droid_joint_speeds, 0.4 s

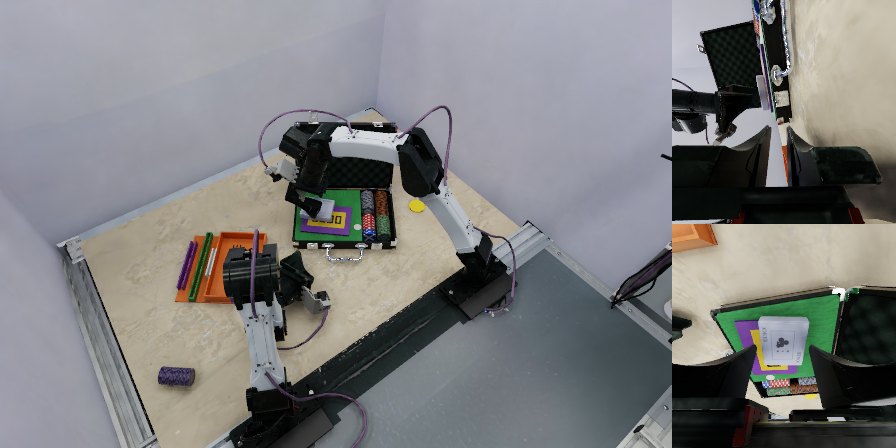R joints 28 132 119 -61 -5 -17, 425 -75 81, 19 19 -96, 72 -69 0, 85. L joints -27 120 19 83 39 102, 307 59 44, 37 -90 -24, -9 22 -97, 22. Camera -248 336 980, 50 -36 -78, -58 -82 1

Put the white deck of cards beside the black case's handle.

[0.00, -0.02, -0.04, 0.03, 0.00, 0.00, 0.00, 0.00, 0.00, 0.00, 0.00, 0.00, 0.00, 0.74]
